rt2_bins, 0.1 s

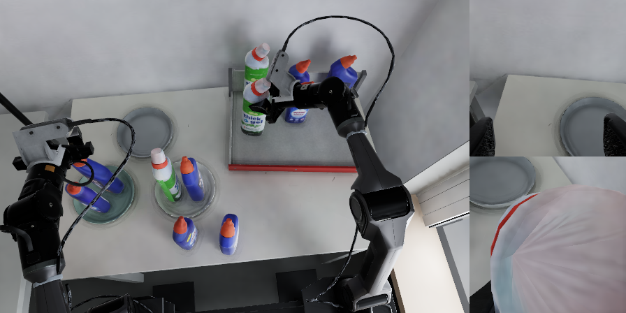R 484 -84 231, 33 71 -62, 91 -42 0, 47. L 355 353 346, 87 14 -47, 16 -99 0, 65. Camera 18 12 974, 39 -3 -92, -8 -100 0

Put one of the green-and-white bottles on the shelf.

0 128 128 125 128 128 128 173 128 128 128 128 128 128 74
